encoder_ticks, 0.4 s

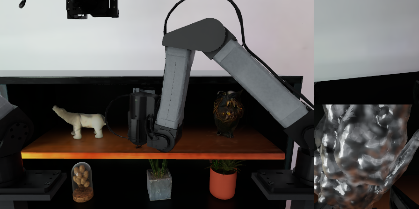R joints 69 138 56 84 75 -4, 306 30 298, 99 -10 1, -10 -99 3, 53. L joints -38 57 65 -22 -29 -8, 307 173 608, 97 -13 -22, -13 -99 2, 98. Camera -415 5 494, 98 0 -22, 0 -100 0
2833,3613,2682,3007,2897,2003,53,1618,2702,2788,1796,1715,1953,98

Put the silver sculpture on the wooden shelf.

2819,3638,2691,3034,2889,2016,13,1618,2702,2788,1796,1715,1953,98
